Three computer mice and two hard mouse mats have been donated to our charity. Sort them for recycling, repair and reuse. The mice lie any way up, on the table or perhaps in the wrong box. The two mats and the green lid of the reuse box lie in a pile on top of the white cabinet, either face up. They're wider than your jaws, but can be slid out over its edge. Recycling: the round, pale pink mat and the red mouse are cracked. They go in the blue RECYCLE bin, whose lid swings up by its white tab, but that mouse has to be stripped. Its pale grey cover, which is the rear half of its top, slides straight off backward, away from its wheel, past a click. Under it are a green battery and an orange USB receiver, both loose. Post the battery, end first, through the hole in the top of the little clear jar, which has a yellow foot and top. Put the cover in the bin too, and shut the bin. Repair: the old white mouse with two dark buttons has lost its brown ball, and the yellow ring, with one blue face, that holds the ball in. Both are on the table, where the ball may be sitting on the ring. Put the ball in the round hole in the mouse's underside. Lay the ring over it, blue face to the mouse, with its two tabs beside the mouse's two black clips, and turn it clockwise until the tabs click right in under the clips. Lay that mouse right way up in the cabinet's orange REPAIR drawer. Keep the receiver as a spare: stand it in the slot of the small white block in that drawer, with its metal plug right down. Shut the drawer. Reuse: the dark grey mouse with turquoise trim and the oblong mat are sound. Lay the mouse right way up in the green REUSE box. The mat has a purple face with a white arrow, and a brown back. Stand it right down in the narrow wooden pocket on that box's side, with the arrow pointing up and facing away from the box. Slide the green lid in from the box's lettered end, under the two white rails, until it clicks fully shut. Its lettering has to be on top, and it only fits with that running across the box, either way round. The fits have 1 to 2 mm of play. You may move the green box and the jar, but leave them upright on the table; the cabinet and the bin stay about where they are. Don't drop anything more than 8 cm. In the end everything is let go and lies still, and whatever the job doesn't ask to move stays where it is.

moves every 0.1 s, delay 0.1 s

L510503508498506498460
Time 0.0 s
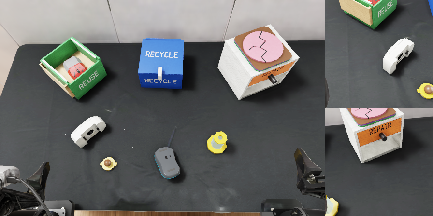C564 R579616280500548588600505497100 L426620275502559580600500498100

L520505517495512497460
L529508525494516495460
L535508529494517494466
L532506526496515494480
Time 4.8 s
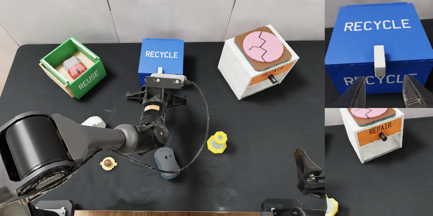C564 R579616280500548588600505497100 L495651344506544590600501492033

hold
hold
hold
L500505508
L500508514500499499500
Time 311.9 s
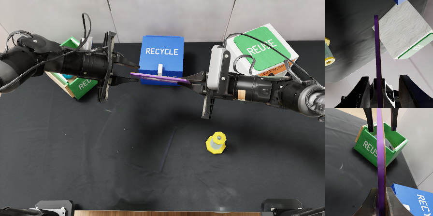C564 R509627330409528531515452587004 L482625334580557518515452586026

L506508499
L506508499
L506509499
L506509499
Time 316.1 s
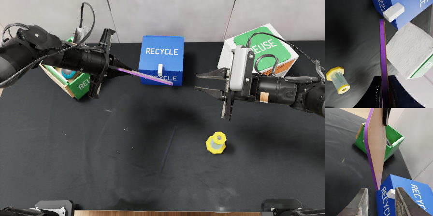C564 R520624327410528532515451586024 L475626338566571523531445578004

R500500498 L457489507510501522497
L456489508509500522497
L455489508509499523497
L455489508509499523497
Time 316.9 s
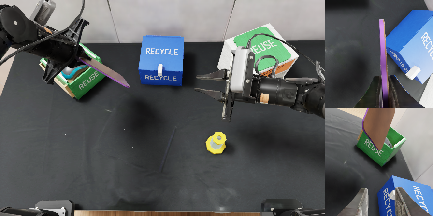C564 R520624326409528531515452586024 L448620343525589538558455567004

L452487509507495524497
L452487509506495524497
L452486509506495525497
L454487509505494525497
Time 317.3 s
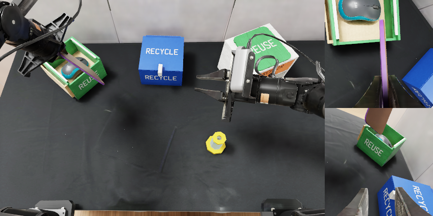C564 R520624326409528531515452586024 L434617346500590544565467568004

L455489510504494525497
L456492511503494525497
L457495511503494525497
L460500512502494525497
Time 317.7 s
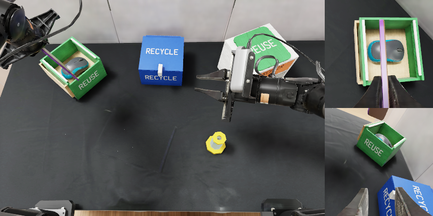C564 R520624326409528531515452586024 L420614349474584547568481571004

L464503511501495523497
L474505507500497517497
L483511506500498512497
L489513506500499510497
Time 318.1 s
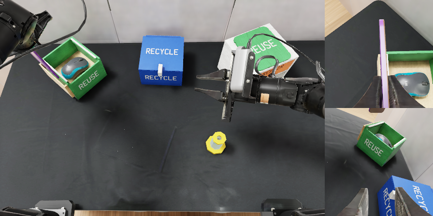C564 R520624326409528531515452586024 L410615352454576546566495575004

L492514507500500508497
L495511506500501506497
L498509505501501504497
L500509505501501503497
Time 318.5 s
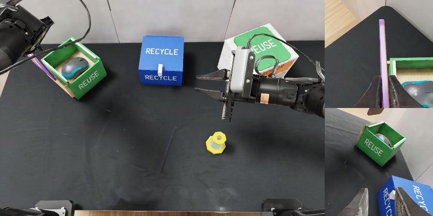C564 R520624326409528531515452586024 L408619353448573545565499576004

L501509504500501503497
L501510504
L501510504
L500508503
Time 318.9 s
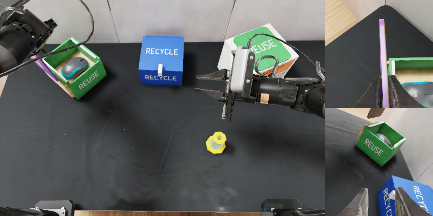C564 R520624326409528531515452586024 L408621354448573544564500577004

L500505502
L499503502
L499502502
L499502501
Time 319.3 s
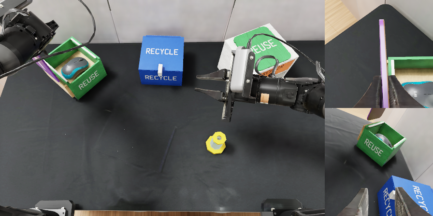C564 R520624326409528531515452586024 L408623355448573544564500577004

L499502501
hold
hold
hold
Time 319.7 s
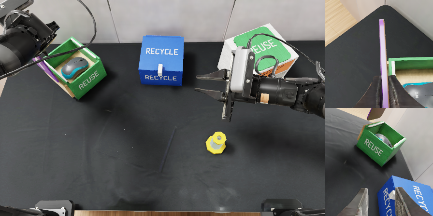C564 R520624326409528531515452586024 L408623355447572545565501576004

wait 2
L501503501
L502506501
L502507502
L503508502
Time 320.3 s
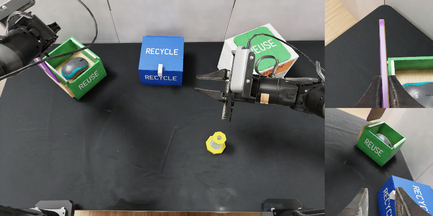C564 R520624326409528531515452586024 L409624355447572545565501576004

L502508502
L502508502
L501505501
L501502501
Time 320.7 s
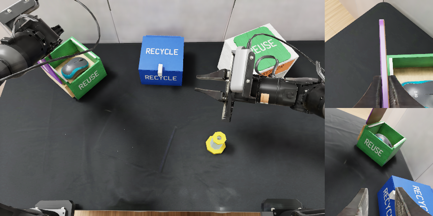C564 R520624326409528531515452586024 L409627356447572545566501576004

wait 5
L502501502
L503501503
L505501505
L506501506
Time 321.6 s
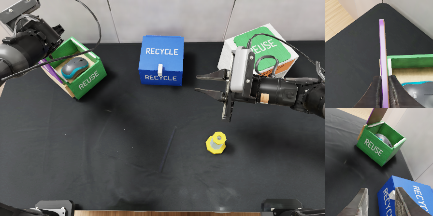C564 R520624326409528531515452586024 L410627357447571545566501575004

L505503504
L503502502
L502502502
L502503501
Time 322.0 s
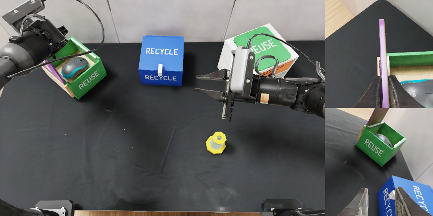C564 R520624326409528531515452586024 L411629357446572544566503575004

L501505501
L501506500
L501505501
L501502501
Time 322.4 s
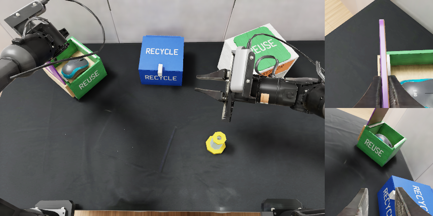C564 R520624326409528531515452586024 L411632357446572544565502576004

hold
L501498501
L501498501
L501498501
L500498501
L500498501
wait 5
L500508500
L500515500
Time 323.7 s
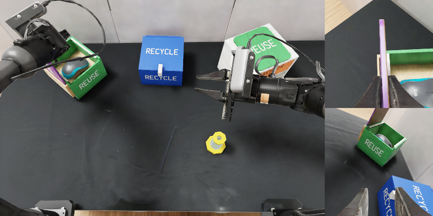C564 R520624326409528531515452586024 L411632357446572544565502576004

L500516501
L501517501
L500518501
L500518500
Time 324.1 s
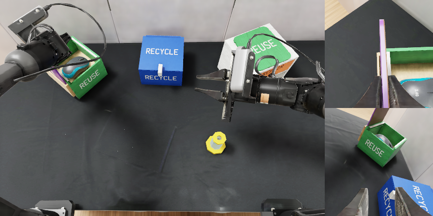C564 R520624326409528531515452586024 L411636357447571546565500576004

L500517500
L500515500
L500514499
L500513499
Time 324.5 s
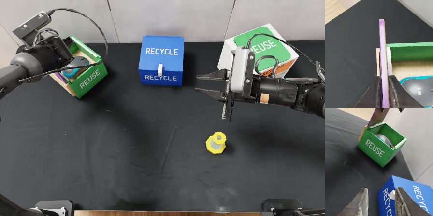C564 R520624326409528531515452586024 L411640358447571546565500576004

L500513499
L499510499
L499508499
L499506499
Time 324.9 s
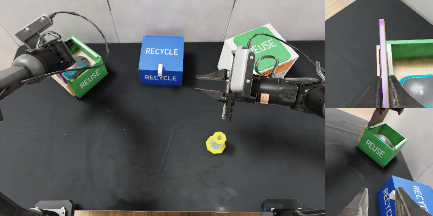C564 R520624326409528531515452586024 L411642358447571546565500576004

L499505499
L499505499
L499505499
L499504499
L499503498
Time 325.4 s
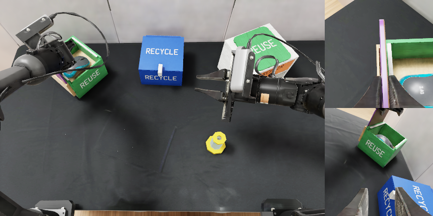C564 R520624326409528531515452586024 L411642358447571546566500576004

L499503498
L499503499
L499502499
L499502499
L499502499
L499502499
L500502499
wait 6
R504501504504504497540 L500501500500500500517
R507501508508507493540 L500501500500500500517
R512502514513510489540 L500500499500500499511
R515504518515512487540 L500494499
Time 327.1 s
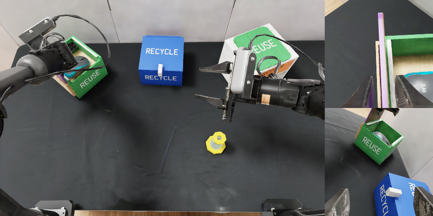C564 R521624327411530536517448584065 L411645358447572545566502575019

R516504518516513485527 L506484494
R517504518515513484510 L512476487
R519504518514513483500 L518470482
R520504518513514483500 L518468478
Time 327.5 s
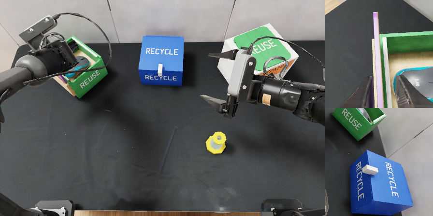C564 R526624332422535552518432571098 L414641356449572547567500574020

R522504518512514482500 L510478483
R523504517510514481500 L503487490
R525504517508514480500 L498493495
R527504516506515480500 L498495497
